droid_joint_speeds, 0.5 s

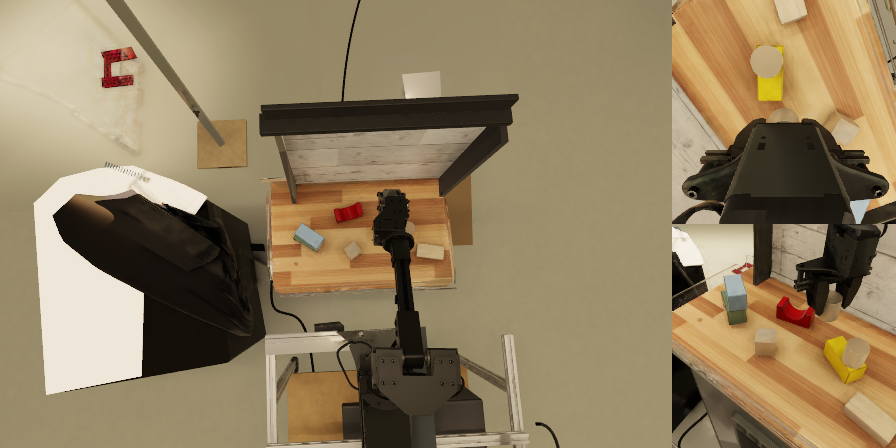R joints -4 8 22 0 59 115, 303 -18 96, 0 -1 -100, -88 48 -1, 28. Camera 172 86 910, 16 -1 -99, -5 -100 0

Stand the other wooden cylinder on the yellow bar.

[-0.12, 0.12, 0.03, 0.00, -0.10, -0.11, 0.65]
